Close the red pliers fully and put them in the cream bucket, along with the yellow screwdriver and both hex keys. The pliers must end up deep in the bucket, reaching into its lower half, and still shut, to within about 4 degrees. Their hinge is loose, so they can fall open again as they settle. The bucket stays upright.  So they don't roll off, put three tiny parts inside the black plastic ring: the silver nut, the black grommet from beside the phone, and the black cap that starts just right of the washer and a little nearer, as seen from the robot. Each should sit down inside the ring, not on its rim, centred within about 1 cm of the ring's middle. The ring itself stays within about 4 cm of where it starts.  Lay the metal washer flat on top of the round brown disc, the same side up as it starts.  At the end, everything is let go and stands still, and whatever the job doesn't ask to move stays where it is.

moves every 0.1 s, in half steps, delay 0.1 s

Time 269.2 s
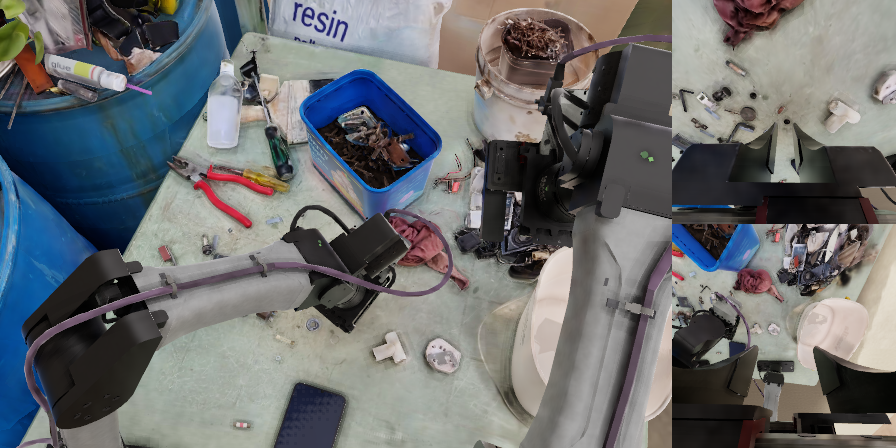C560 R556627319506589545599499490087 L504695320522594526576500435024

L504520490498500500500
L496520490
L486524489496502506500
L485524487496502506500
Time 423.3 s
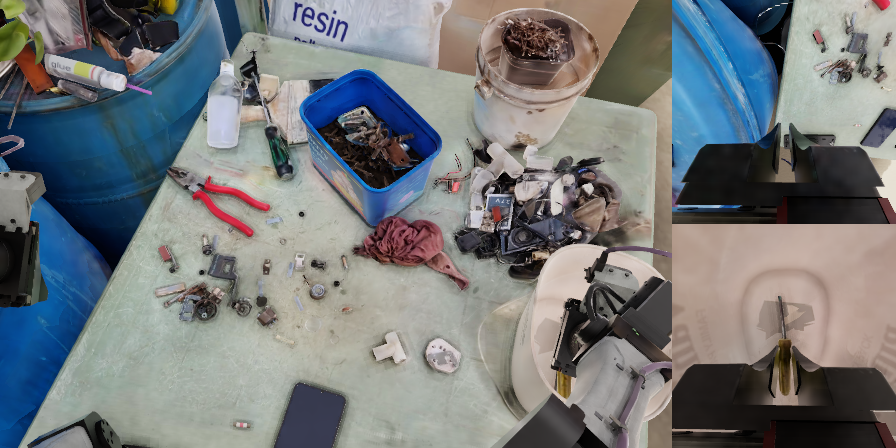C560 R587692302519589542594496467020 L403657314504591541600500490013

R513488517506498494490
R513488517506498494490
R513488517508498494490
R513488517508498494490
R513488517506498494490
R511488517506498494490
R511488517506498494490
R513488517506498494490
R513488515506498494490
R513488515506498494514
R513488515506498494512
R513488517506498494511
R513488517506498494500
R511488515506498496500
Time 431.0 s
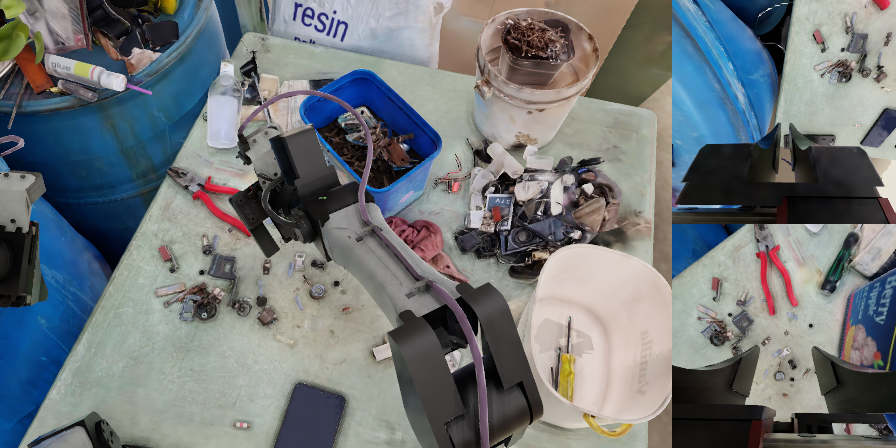C560 R478676351454573550574501568083 L403657314504591541600500490013

R407486570517476513500
R423486554515480513500
R424490548514480511500
R419492552513478513500
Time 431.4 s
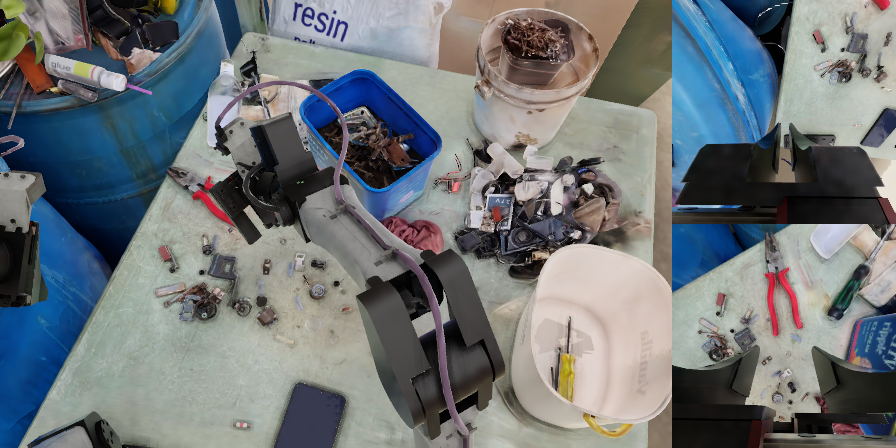C560 R467679360447570547567501574083 L403657314504591541600500490013

R409498564513476513500
R424498548512478511500
R432502539512480511500
R438502535512480511500
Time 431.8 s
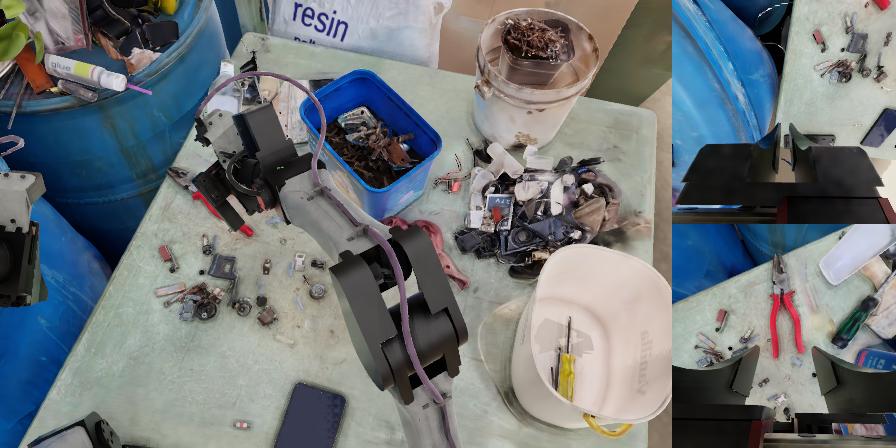C560 R459682366442568544561502579083 L403657314504591541600500490013

R440500535512482511500
R444504531512482511500
R451502526510484510500
R453498524510486510500
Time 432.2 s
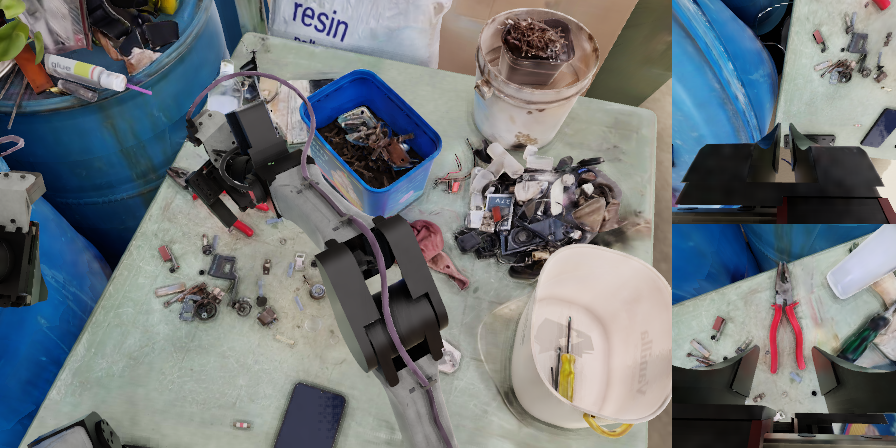C560 R454687370438567541557502582083 L403657314504591541600500490013

R455494524512488509500
R459492520512488509500
R461492518512488509500
R465488516510490508500
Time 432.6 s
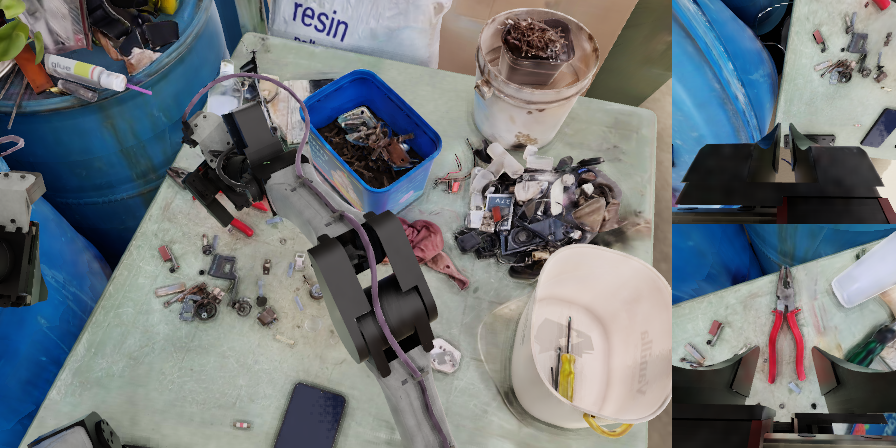C560 R452689371436566539554502584083 L403657314504591541600500490013

R475486517508496508500
R483486517506500506500
R487486517506502506500
R485486515506500506500
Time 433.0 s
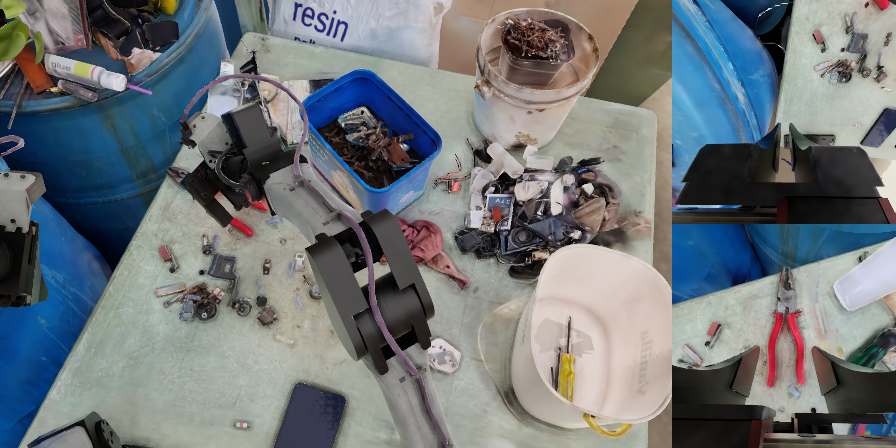C560 R451689372435565539553502585083 L403657314504591541600500490013

R485486515506500506500
R485486515506500506500
R485486515506500506500
R485486517506500506500
R487486515506500504500
R490490510
R492494506
R492496504
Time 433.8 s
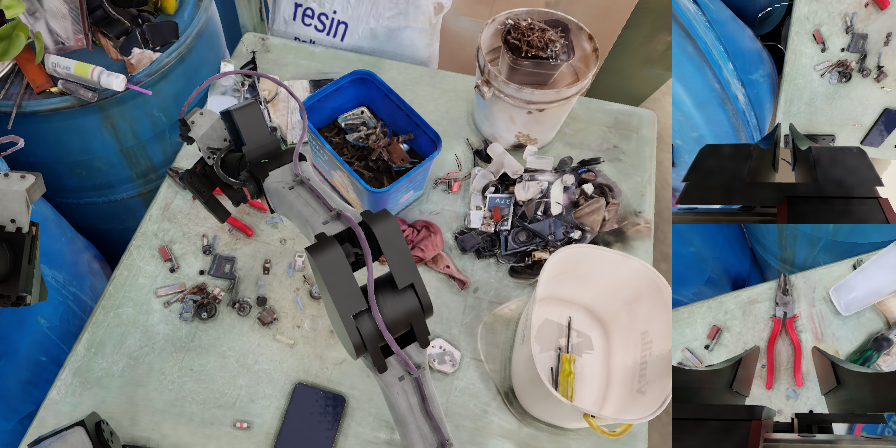C560 R450688373435564540553501585083 L403657314504591541600500490013

R494496504
R494496504
R494496504
R492496504
R494496506
R494496504
R494496504
R494496504
R494496504
R494514502
R496548496500494502500
R498564490500492502500
R501562486498494500500
R505544486496494500500
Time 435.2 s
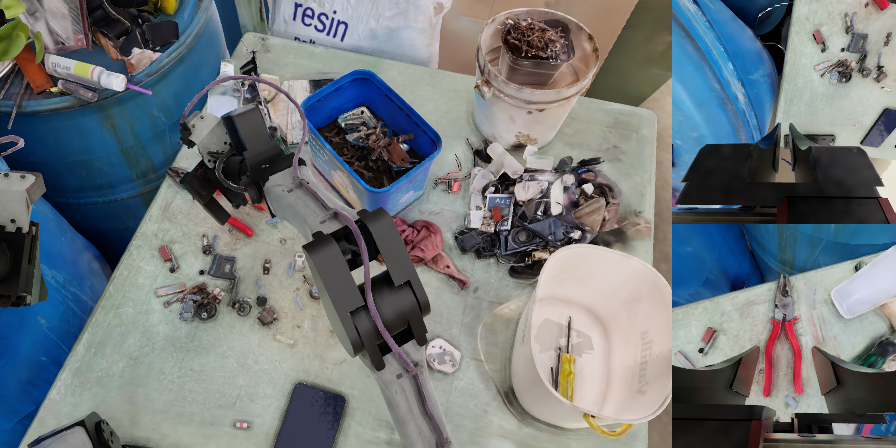C560 R450694373434564540552501585083 L403657314504591541600500490013

R502518494
R500506494
R500508492
R502510492
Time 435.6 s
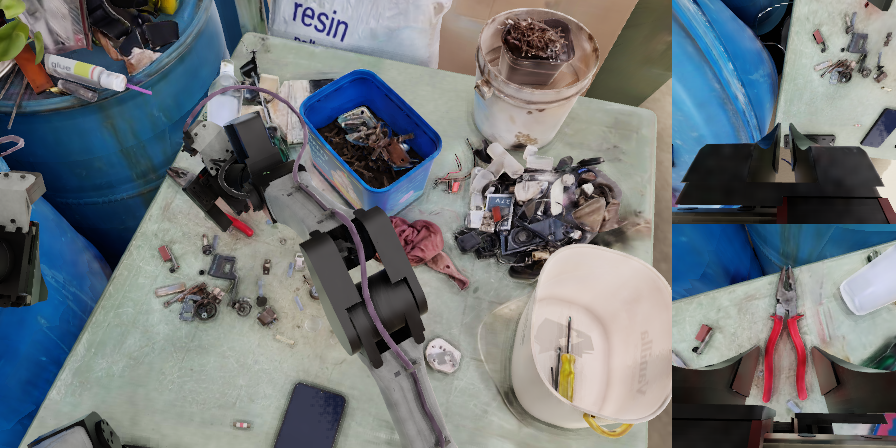C560 R449695373433563539552502586083 L403657314504591541600500490013

R504510492
R506512492
R506512492
R504510492
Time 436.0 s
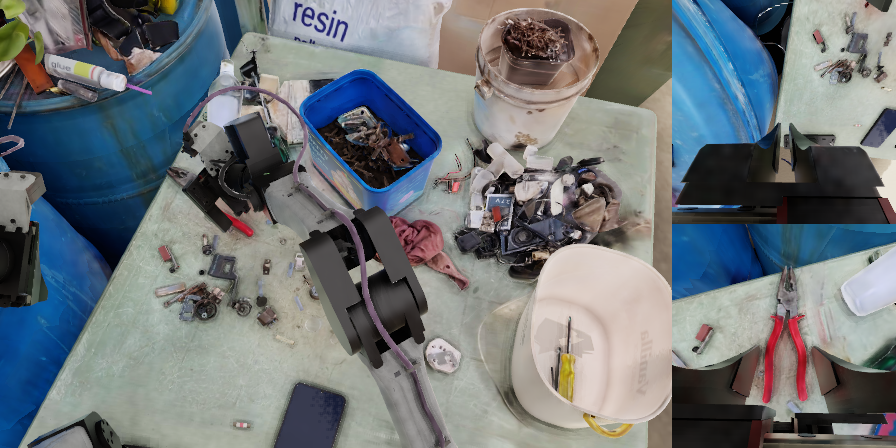C560 R449696373433563538551502586083 L403657314504591541600500490013

R502504494
R502504494
R502506494
R502504496
R502504496
R502506496
R502506496
R502506496
R502504496
R502504496
R504504496500500498460
R504504498500500498460
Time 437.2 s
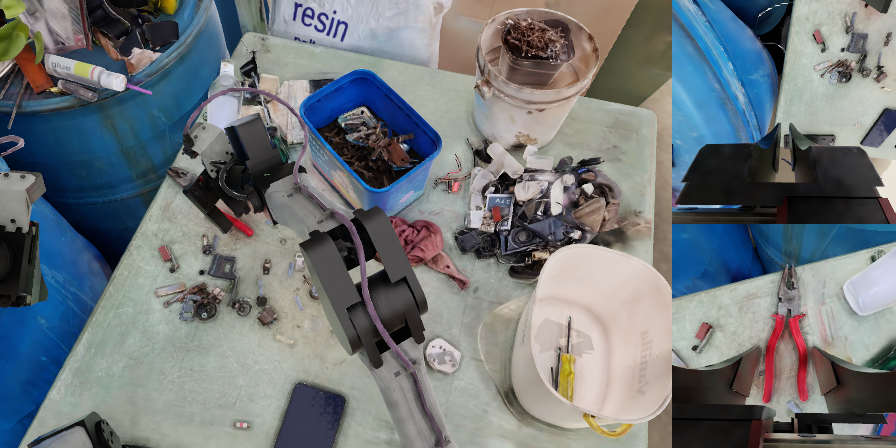C560 R449696373432563538550501586066 L403657314504591541600500490013

R504504498500500498460
R504504498500500498460
R504504498500500498460
R504504498500500498460
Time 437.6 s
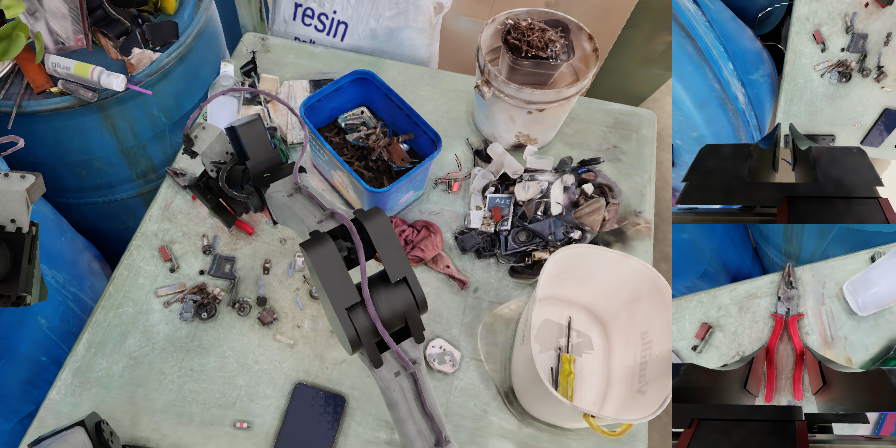C560 R449696373432563538550502586060 L403657314504591541600500490013

R504496498
R504486498
R504486498
R504488498
R504488498
R504486498
R504488496
R504488496
R504488498
R504486498
R504488498
R504488496
R504488498
R504488498
R504488496
R502448498502500502490
R500410498504500504490
R509372488504506504490
R515334477504510504490
R513338485506510506490
R506350500512510511490
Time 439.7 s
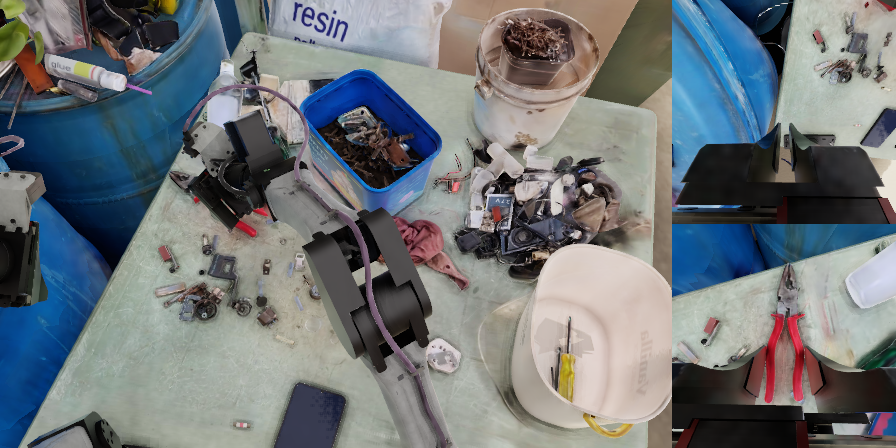C560 R452690369435566536552504585060 L403657314504591541600500490013

R521344487512518507490
R538332466508528500490
R536340468510526502490
R519356481514518507490
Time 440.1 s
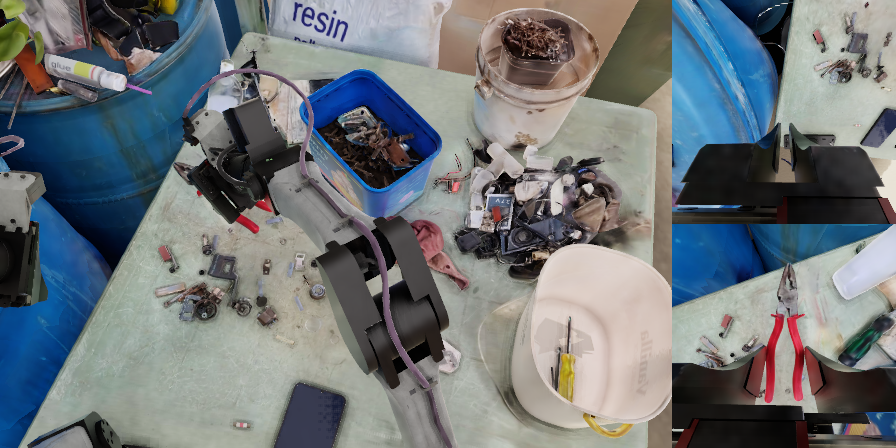C560 R456679366440569541558503581060 L403657314504591541600500490013

R529364471510522504490
R554370449502530498490
R573372435500534496490
R554376453506526500490
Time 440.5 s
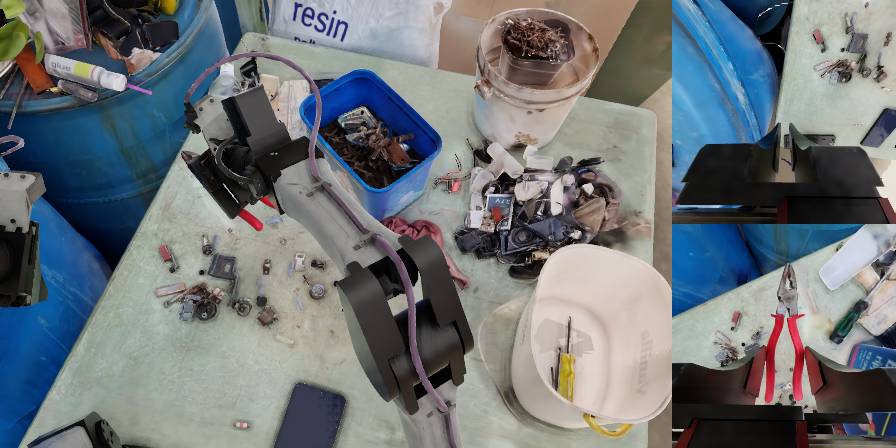C560 R462670360446572545566503575060 L403657314504591541600500490013

R554382462510526502490
R560400463506528502490
R554420464504524500490
R564418461504526500490
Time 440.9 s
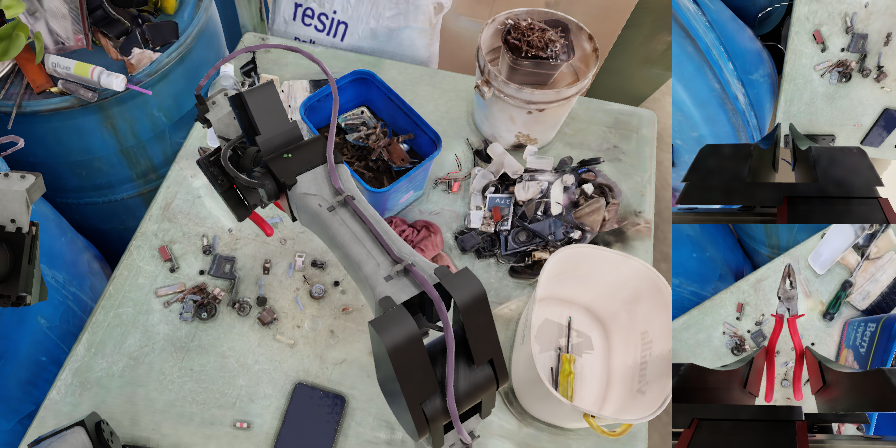C560 R469662354452573548572502569060 L403657314504591541600500490013

R572414461506526500490
R588412456506530500490
R576416468508526502490
R582418470508528502490
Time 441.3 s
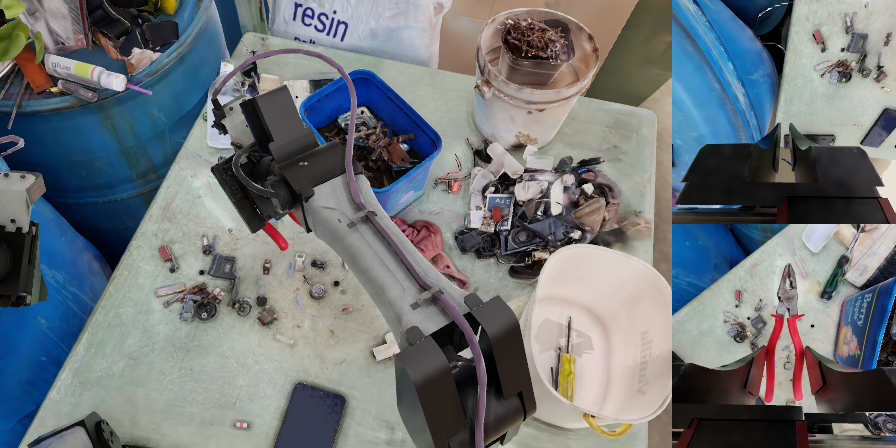C560 R478657348458576550578502562060 L403657314504591541600500490013

R584424466506528500490
R594428456504532498490
R578432464506526500490
R580430462506528500490
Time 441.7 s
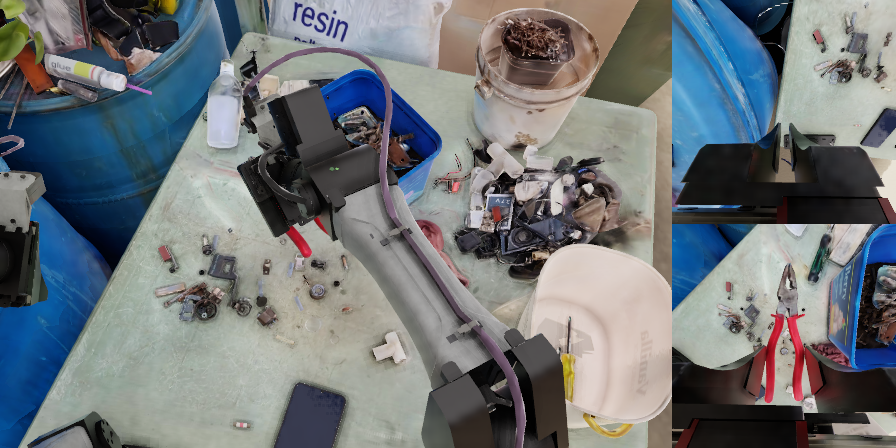C560 R487653343464578552583502555060 L403657314504591541600500490013

R582432458504528500490
R594434450502530498490
R578440458504526498490
R580440456504526498490
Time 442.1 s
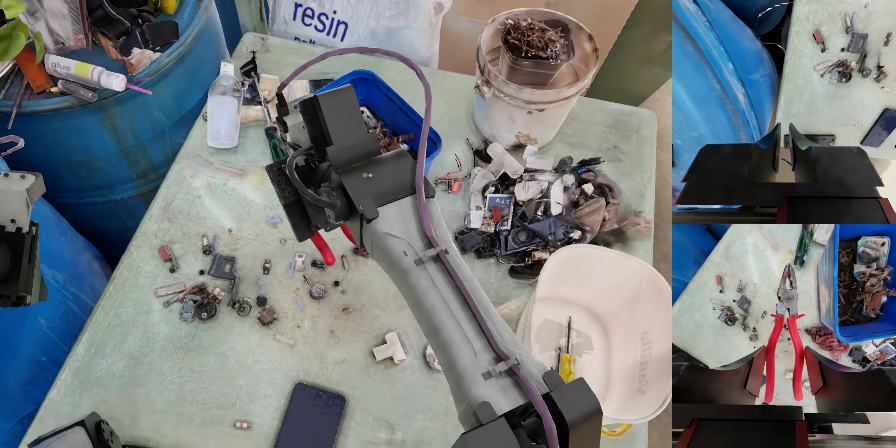C560 R498649339470579553588502547060 L403657314504591541600500490013

R582444452502528498490
R595444444500530498490
R578448452502526498490
R578448450502526498490
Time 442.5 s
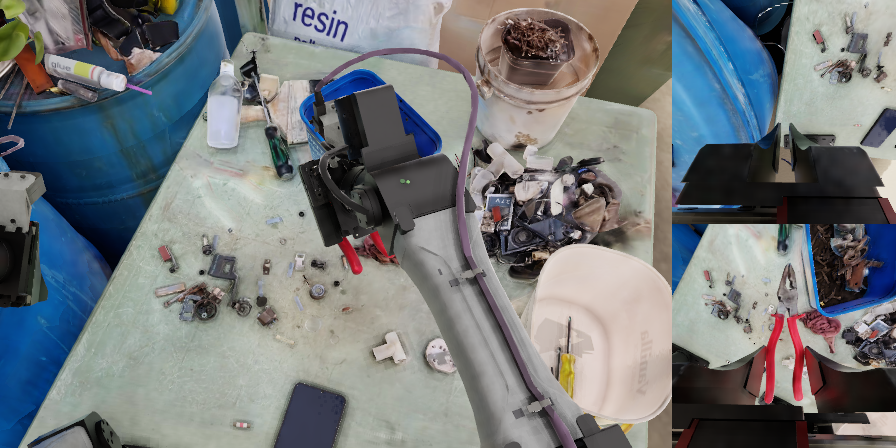C560 R508645334477581554593502538060 L403657314504591541600500490013

R579450446500526498490
R591446440500528498490
R573446447502524498490
R571442445504522498490
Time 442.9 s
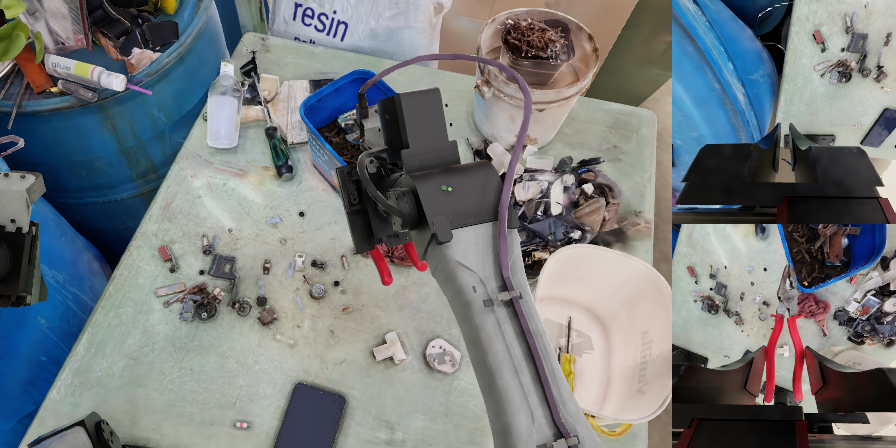C560 R519644329484584552596502527060 L403657314504591541600500490013

R573440443504522498490
R587434440504526498490
R566434449508520498490
R561436445506516498490
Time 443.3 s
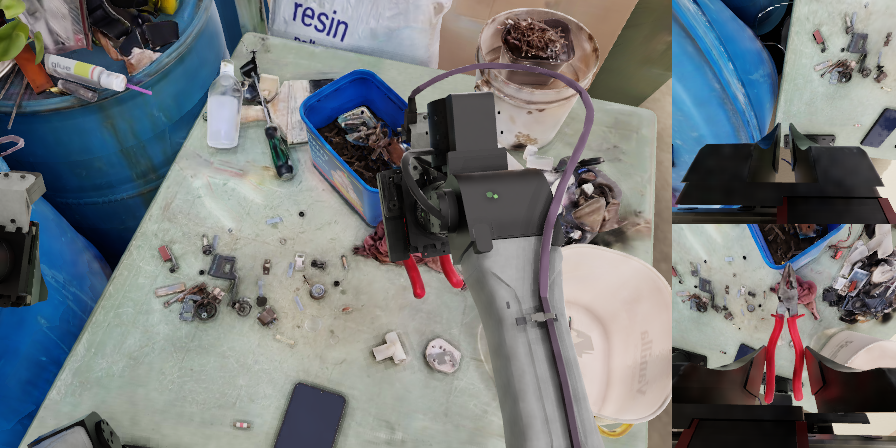C560 R531641324491586550599501515060 L403657314504591541600500490013

R563442441504516498490
R579444436502520498490
R561448443504514496490
R555452441504512496490
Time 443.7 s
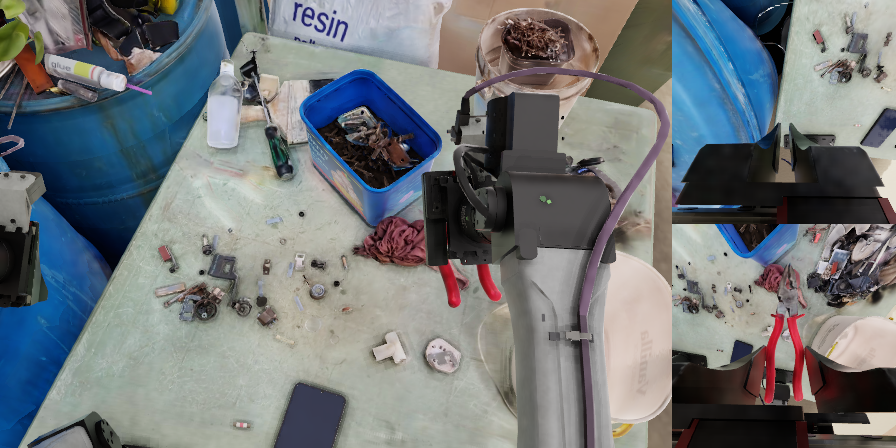C560 R542638319497588548600501504060 L403657314504591541600500490013

R557456439502512498490
R573456433502518498490
R555458443504514496490
R547464444502510498490
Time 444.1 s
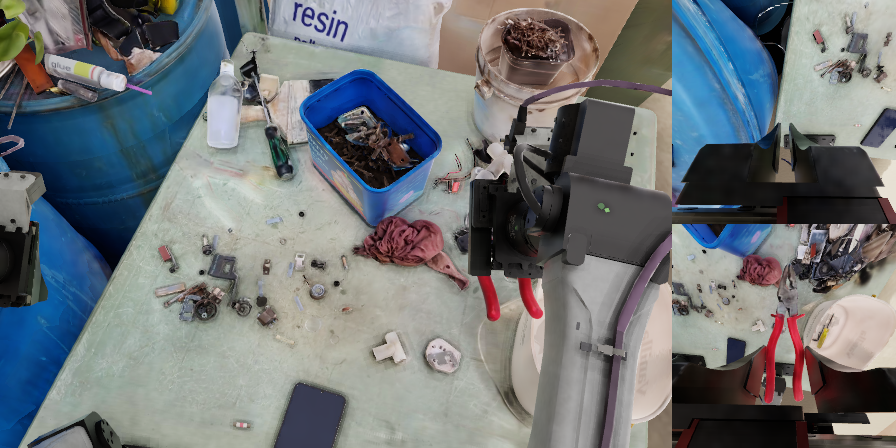C560 R554637314502589545600501493060 L403657314504591541600500490013

R549470442500510498490
R565470439500516500490
R548472450500512498490
R544480454500508498490
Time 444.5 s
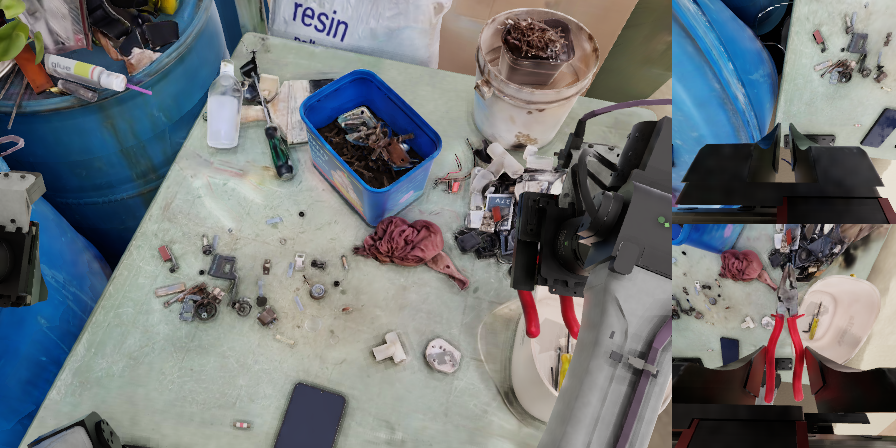C560 R565636308507590543599500484060 L403657314504591541600500490013

R548488456498508500490
R558494455496514502490
R548492460496512500490
R534488468498506500490
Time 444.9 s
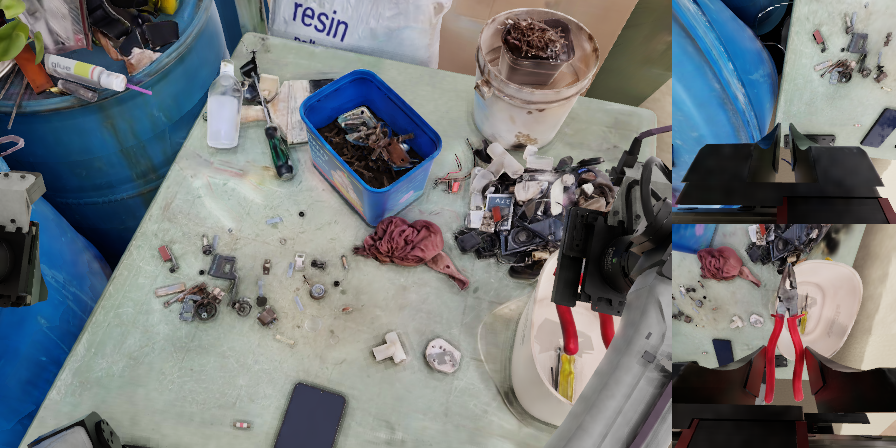C560 R575638303509591540597501476060 L403657314504591541600500490013

R525482469500504498490
R525480469500506498490
R521482471500506500490
R515482477500506500490
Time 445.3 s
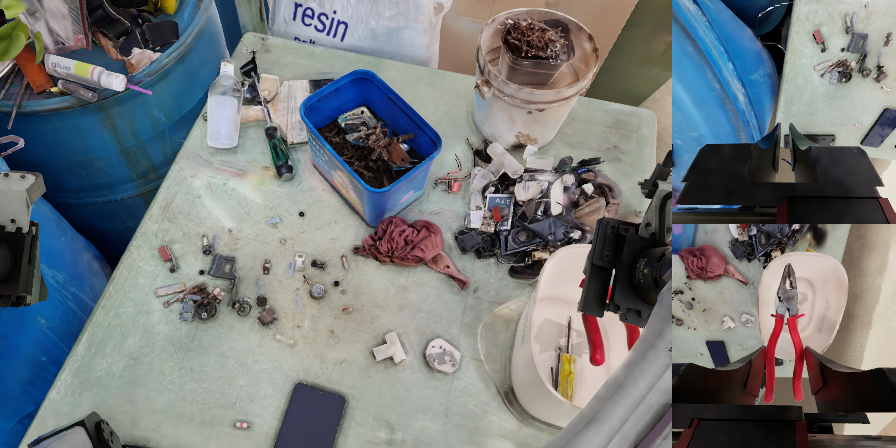C560 R581639300511592538596500472060 L403657314504591541600500490013

R507482478
R503480480500504500490
R503478480
R505478480500504500490
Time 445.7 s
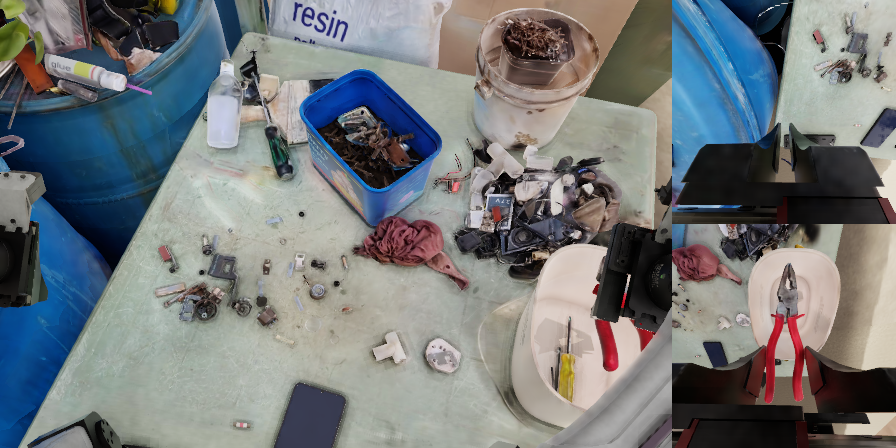C560 R584640299512592537596500470060 L403657314504591541600500490013

R505480478500506500490
R499480480
R493478482
R489478483
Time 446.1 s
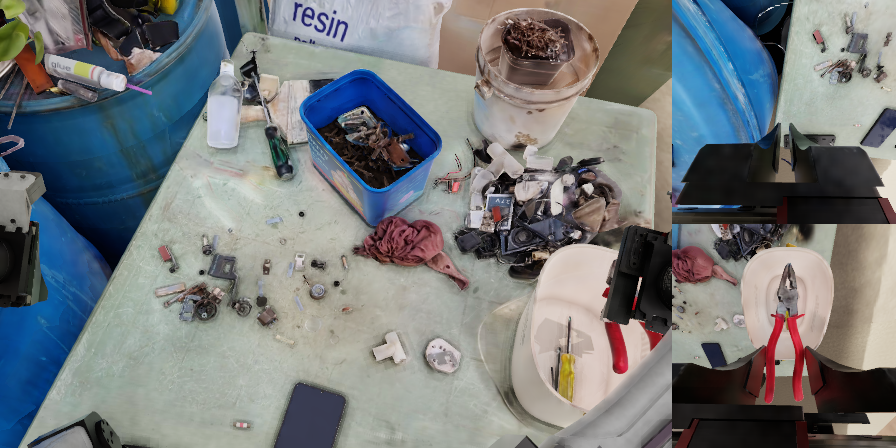C560 R586640298512592536595500469060 L403657314504591541600500490013

R489478485
R489478485
R489478485
R489478485
R489478485
R489480485
R489486487
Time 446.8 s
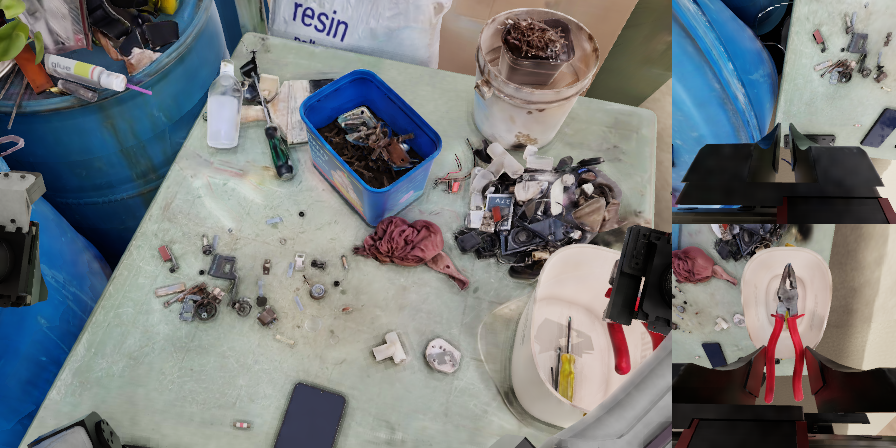C560 R586638298513592536595500468060 L403657314504591541600500490013

R488490491
R490492494
R492490496
R492490496
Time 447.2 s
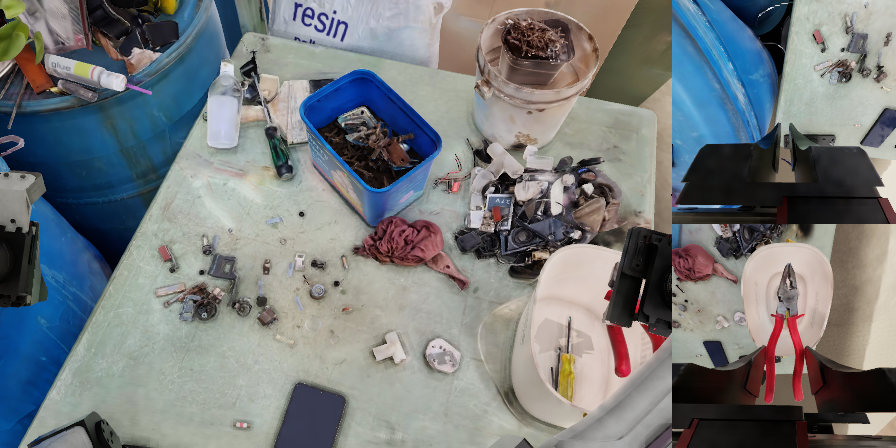C560 R586638297512593536595500468060 L403657314504591541600500490013

R492490496
R494490496
R494490496
R494490496
R494490496
R494490496
R494490496
R494490498
R496492498
R496494498
R498496500
